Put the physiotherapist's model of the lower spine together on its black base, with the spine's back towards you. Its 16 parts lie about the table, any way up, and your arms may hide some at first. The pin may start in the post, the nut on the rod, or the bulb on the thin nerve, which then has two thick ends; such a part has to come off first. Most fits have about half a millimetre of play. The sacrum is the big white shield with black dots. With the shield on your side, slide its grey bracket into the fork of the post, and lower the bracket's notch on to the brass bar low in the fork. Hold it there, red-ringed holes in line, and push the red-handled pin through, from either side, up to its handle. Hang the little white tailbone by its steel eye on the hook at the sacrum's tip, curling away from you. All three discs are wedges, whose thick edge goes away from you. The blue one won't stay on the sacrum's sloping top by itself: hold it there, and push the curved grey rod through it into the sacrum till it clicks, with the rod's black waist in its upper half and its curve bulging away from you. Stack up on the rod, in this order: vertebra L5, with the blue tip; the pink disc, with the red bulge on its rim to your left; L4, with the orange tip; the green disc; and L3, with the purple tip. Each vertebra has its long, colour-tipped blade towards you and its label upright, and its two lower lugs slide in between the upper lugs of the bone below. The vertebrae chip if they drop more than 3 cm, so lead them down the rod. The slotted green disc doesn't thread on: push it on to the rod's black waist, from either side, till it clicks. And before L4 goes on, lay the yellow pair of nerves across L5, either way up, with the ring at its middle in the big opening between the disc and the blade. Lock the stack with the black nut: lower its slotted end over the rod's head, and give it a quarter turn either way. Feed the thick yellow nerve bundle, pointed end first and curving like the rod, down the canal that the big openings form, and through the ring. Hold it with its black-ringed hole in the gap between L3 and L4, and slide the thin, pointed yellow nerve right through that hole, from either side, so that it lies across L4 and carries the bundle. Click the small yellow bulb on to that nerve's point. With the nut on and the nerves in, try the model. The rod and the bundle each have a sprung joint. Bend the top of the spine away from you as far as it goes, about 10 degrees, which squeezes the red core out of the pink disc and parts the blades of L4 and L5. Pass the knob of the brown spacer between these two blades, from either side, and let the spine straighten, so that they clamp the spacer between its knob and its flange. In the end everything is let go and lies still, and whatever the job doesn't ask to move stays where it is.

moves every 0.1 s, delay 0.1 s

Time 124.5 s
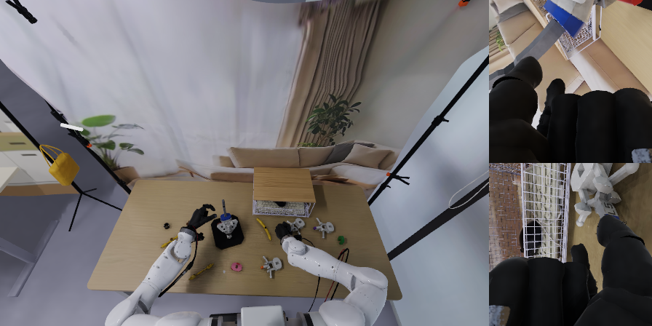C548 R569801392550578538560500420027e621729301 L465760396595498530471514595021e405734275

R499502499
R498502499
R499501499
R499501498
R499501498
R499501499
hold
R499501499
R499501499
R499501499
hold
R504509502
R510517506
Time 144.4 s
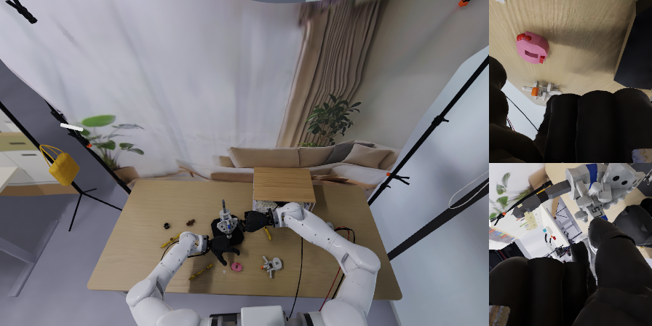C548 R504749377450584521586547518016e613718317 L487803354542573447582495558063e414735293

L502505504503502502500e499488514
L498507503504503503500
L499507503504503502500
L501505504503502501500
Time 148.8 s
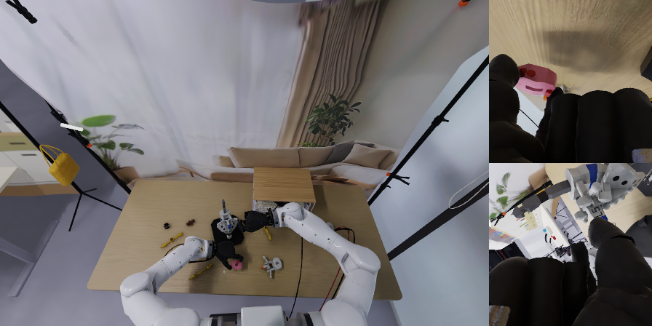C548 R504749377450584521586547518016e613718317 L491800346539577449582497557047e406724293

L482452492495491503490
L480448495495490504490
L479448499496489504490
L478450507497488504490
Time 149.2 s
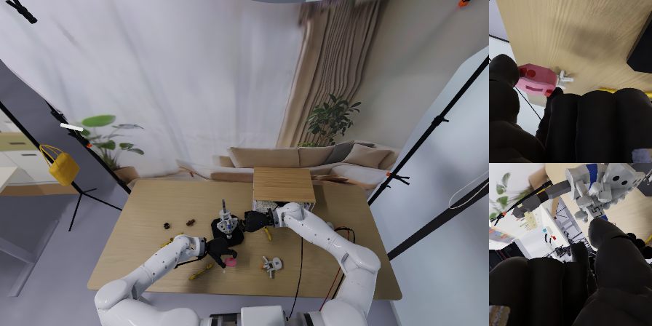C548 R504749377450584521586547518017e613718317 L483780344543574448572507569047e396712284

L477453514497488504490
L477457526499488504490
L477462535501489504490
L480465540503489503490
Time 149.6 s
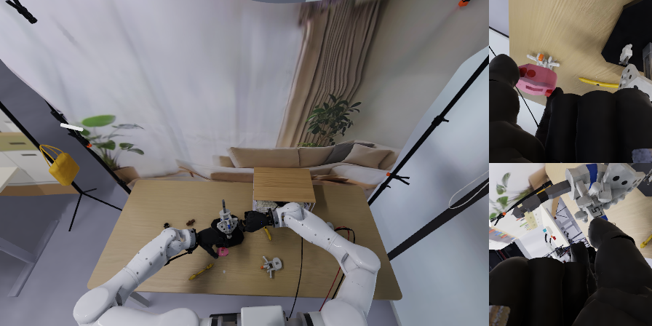C548 R504749377450584521586547518017e613718317 L473763352548574453559513580047e392704279

L481467544504489502490
L487467546505491501490
L492467547506492500490
L501466546507494498490
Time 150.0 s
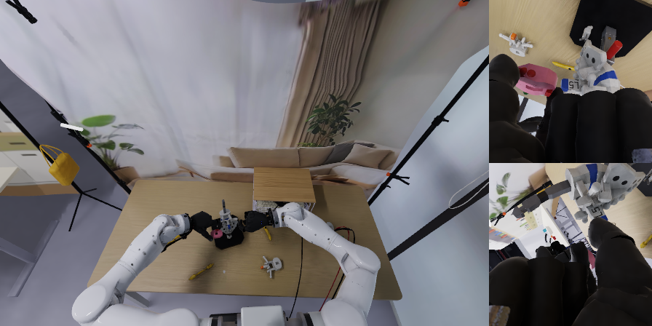C548 R504749377450584521586547518017e613718317 L467750369552577464547509588047e393702282

L506466546508495498490
L513465545509496497490
L515465544510497497490
L516468540509498497490
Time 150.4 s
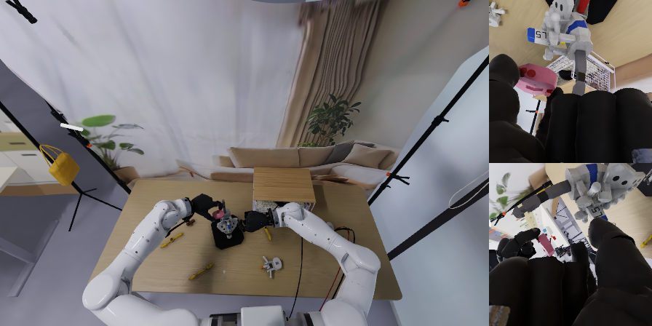C548 R504749377450584521586547518017e613718317 L471737387556579476542497591047e397702291

L515470538509498497490
L509484525506499498490
L504497512
L500506507
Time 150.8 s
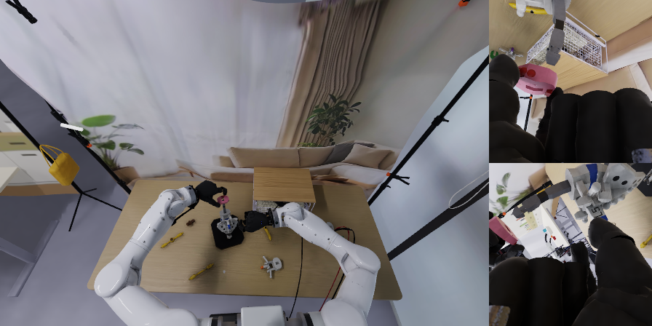C548 R504749377450584521586547518017e613718317 L475730397558579484541488591047e401703298

L501507506501499499490
L501506504
L501504501
hold
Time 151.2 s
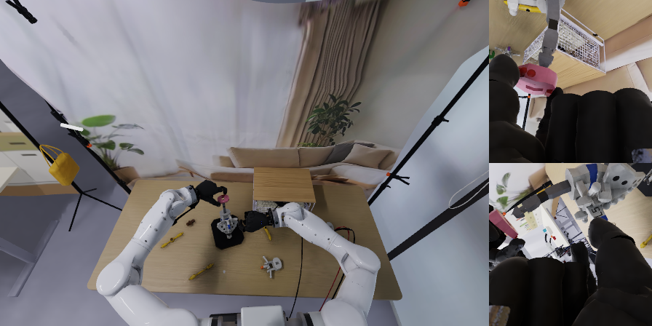C548 R504749377450584521586547518017e613718317 L475731399559579485540487591047e402703299

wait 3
L500504502
L499506502
L499508501
L499508501
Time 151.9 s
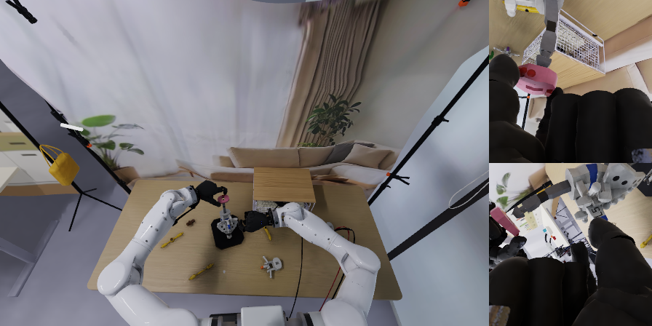C548 R504749377450584521586547518017e613718317 L475733399559579485540487591047e402704299

L500508501
L500508501
L500509501
L499510501499499500490
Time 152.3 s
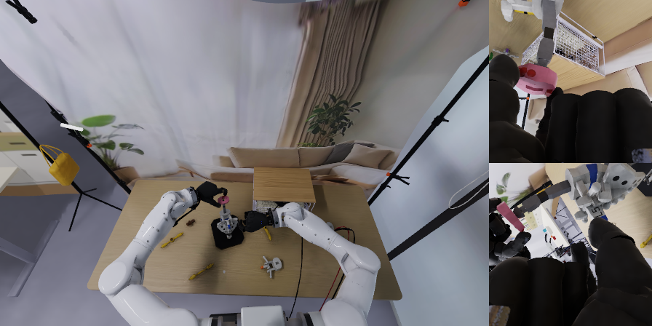C548 R504749377450584521586547518017e613718317 L475736400559579485540487591047e403705300

L499514502497499499490
L499517503495500499490
L499519502494500499490
L499518502493500499490
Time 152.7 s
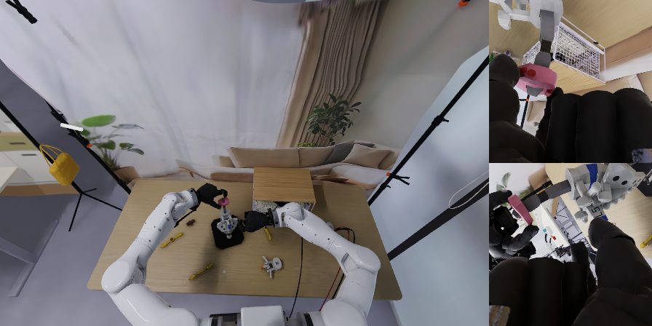C548 R504749377450584521586547518017e613718317 L475742401561577481539491592047e404707301

L499518501493500498490
L499518501494500498490
L499519500494500499490
L500519500493500499490
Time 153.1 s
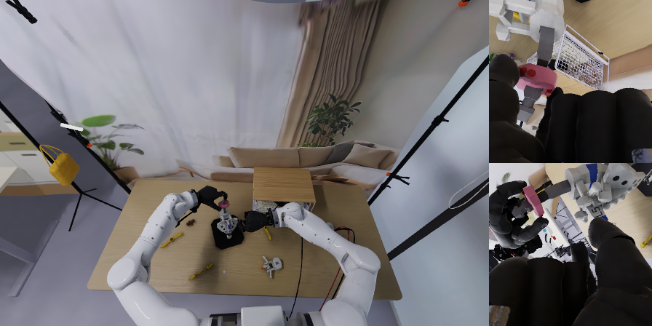C548 R504749377450584521586547518017e613718317 L475748401563573474539498592047e407709304

L500518500493500499490
L499518500494500499490
L499518499494500498490
L499517499494500499490
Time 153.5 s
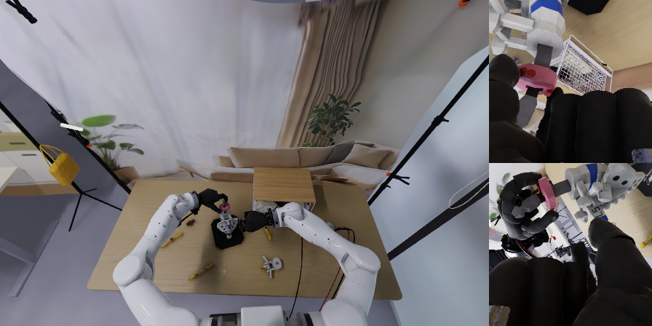C548 R504749377450584521586547518017e613718317 L475755401565569468540505592047e409710306

L499512499496500500490
L500509499497500499500
L499512498496500500500
L499514497496500501500
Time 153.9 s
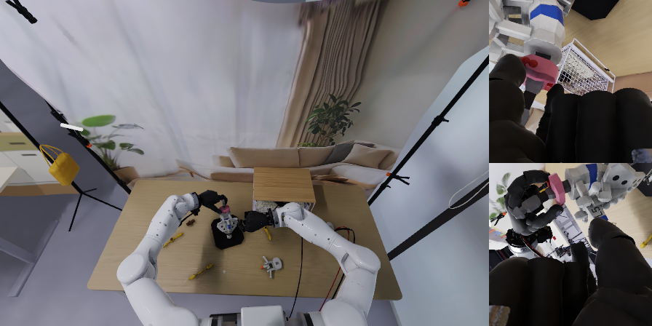C548 R504749377450584521586547518017e613718317 L475757402567566466539507592039e411712308

L499514496497501501500
L499517495496501501500
L499519494495500502500
L500521493495500502500
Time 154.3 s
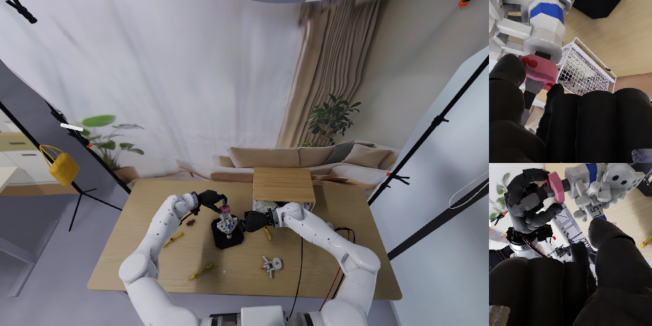C548 R504749377450584521586547518017e613718317 L475757402568564465539508592039e412712308

L500521493495501503500
L499521492496501503500
L499520492496501504500
L499520491496501504500
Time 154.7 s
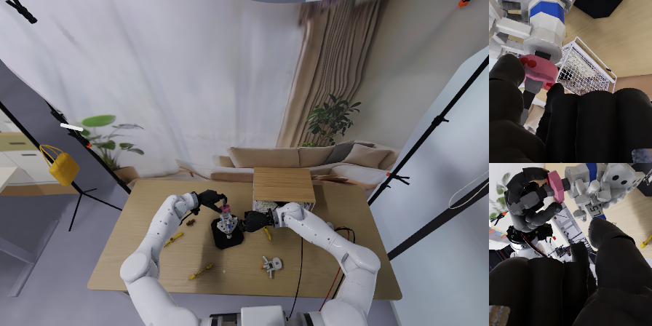C548 R504749377450584521586547518017e613718317 L475757403569563465539508592039e412712309

L499520491496501504500
L499520491497501504500
L499520492497501504500
L499520492496502504500
L499520491496501504500
L499520491496501504500
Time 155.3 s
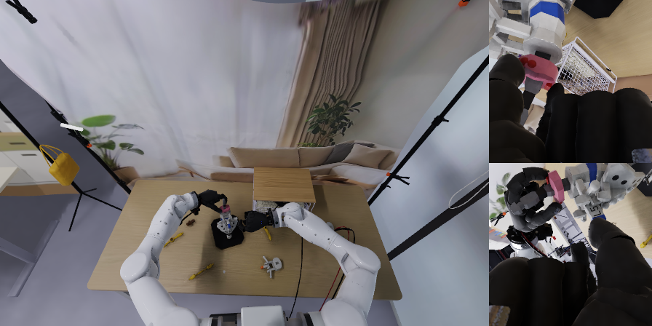C548 R504749377450584521586547518017e613718317 L475757403569563465539509592039e412712309

L498520491497501504500
L498520491497502504500
L498520492497501504500
L500500500500500500500
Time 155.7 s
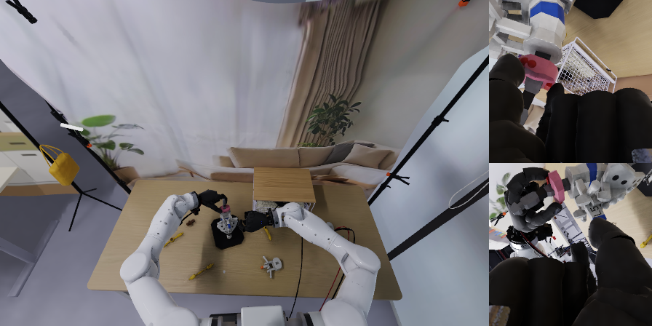C548 R504749377450584521586547518017e613718317 L475757403569563465539508592039e412712309

hold
L499497500
L499497500
hold
hold
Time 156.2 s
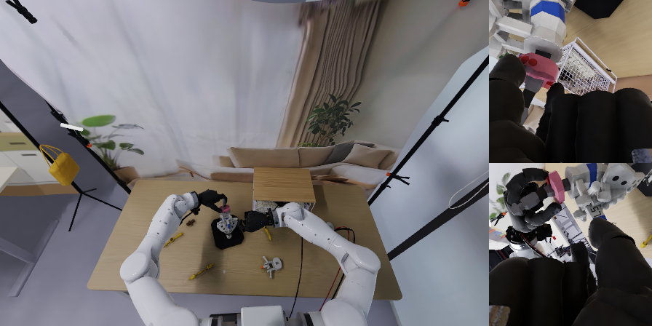C548 R504749377450584521586547518017e613718317 L475757403569563464539509592037e412712309

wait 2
L500499500
L500498500
L498500500500500500513
L497502501500500500513
L496504502500500500515
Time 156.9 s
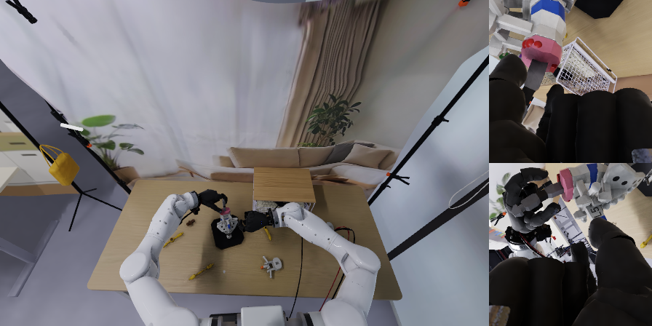C548 R504749377450584521586547518017e613718317 L475756403569563464539509591044e412712309

L496505502500500500511
L499503501500500500506
L500502500
L501502499
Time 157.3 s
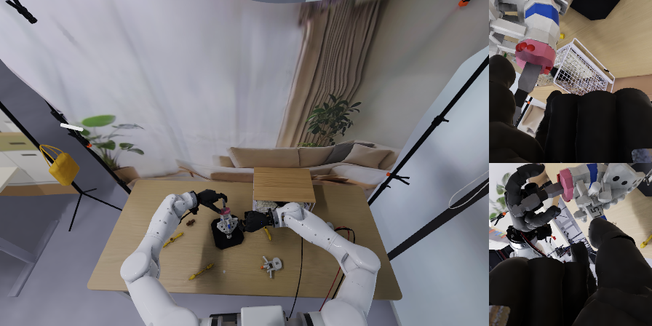C548 R504749377450584521586547518017e613718317 L473757403569563464539509592054e413712309

L501502499
L501502499
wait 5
L491497504
L484496507
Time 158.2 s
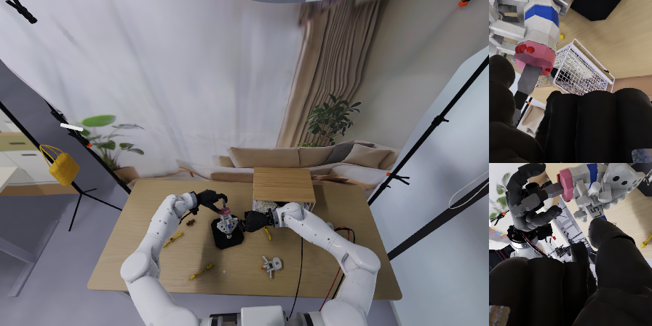C548 R504749377450584521586547518017e613718317 L473758403568563464540509591054e413712309

L481494510
L488495508
L491495507
L491496506
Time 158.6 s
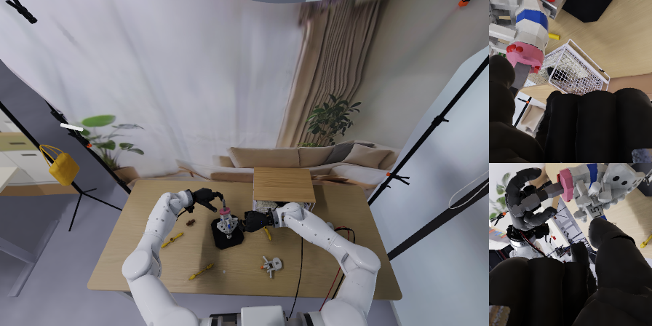C548 R504749377450584521586547518017e613718317 L468756405568563464540509591054e414711311

L491496506
L492496505
L492496504
L492496505
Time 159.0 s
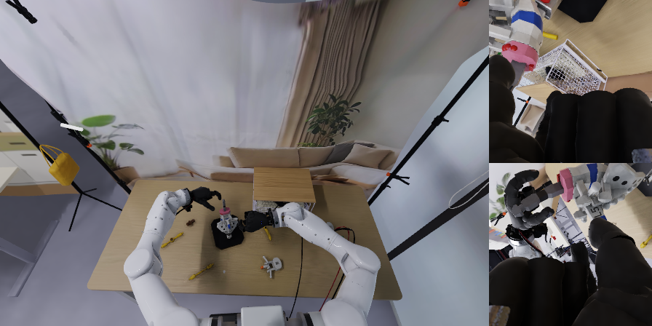C548 R504749377450584521586547518017e613718317 L464756406569563464540509591054e415711312

L492496505
L495496504
L497497502
L499497501
